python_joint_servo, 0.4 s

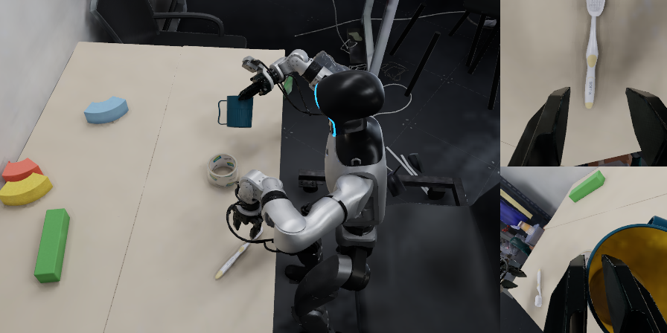R joints -12 -62 -37 12 72 66 50, 299 -255 167, 71 68 -15, 43 -59 -68, 13. L joints -106 68 -95 -33 -3 42 -75, 247 146 83, 10 18 -98, -83 56 2, 43. Camera 180 746 1094, 6 -63 -78, -100 -9 0
right.servo_j([-0.210, -1.089, -0.645, 0.215, 1.262, 1.148, 0.869])
right.gripper.move(0.013)
left.servo_j([-1.855, 1.180, -1.665, -0.570, -0.053, 0.731, -1.309])
left.gripper.move(0.043)

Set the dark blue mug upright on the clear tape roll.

right.servo_j([-0.263, -1.188, -0.477, 0.080, 1.097, 0.989, 0.974])
right.gripper.move(0.000)
left.gripper.move(0.042)
